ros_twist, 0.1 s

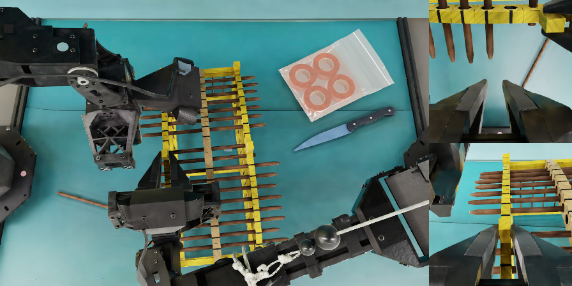R -3 84 190, 94 11 -31, 10 -99 -5, 9. L 36 144 186, -7 1 -100, -99 -9 7, 12. Camera -135 6 694, 29 1 -96, 0 -100 -1

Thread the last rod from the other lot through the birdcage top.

right_twist: {linear: {x: -0.005, y: -0.004, z: 0.001}, angular: {x: 0.00, y: 0.00, z: 0.00}}
right_gripper: {position: 0.000}
left_twist: {linear: {x: -0.043, y: 0.249, z: -0.017}, angular: {x: -0.02, y: -0.01, z: -0.08}}
left_gripper: {position: 0.011}
